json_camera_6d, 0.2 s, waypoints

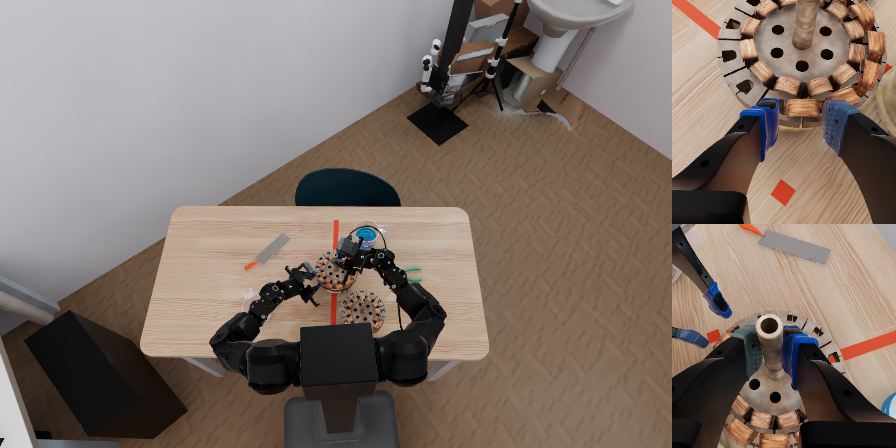R -1 112 1303, -75 1 66, 37 -82 44, 14. L -64 183 1334, 65 -18 74, 63 67 -39, 30. Camera 1370, -2 -48 -88
{"right": {"position": [-0.001, 0.112, 1.303], "rotation": [-0.547, -0.574, -0.609, 0.372, -0.819, 0.438], "gripper": 0.014}, "left": {"position": [-0.064, 0.183, 1.334], "rotation": [0.428, -0.722, -0.544, 0.630, 0.670, -0.392], "gripper": 0.030}}

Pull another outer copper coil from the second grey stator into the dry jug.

{"right": {"position": [0.004, 0.120, 1.310], "rotation": [-0.584, -0.564, -0.584, 0.363, -0.825, 0.433], "gripper": 0.000}, "left": {"position": [-0.061, 0.182, 1.337], "rotation": [0.432, -0.722, -0.540, 0.631, 0.670, -0.391], "gripper": 0.031}}
